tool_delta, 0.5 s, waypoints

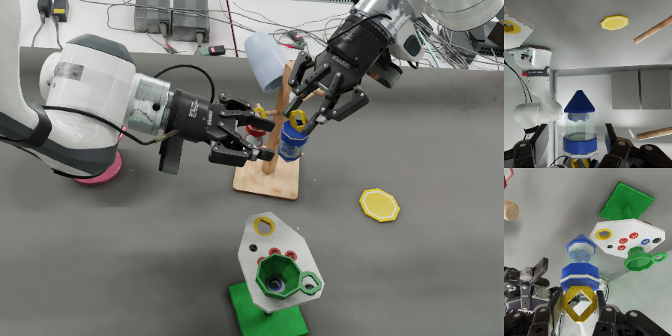R 141 438 489, -51 71 -50, 69 -2 -73, 38. L 100 491 489, 98 21 -3, 3 0 100, 62. Camera 787, 11 75 65, 99 -14 0

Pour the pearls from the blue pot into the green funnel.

R502502500500500500462 L499501519500500499501
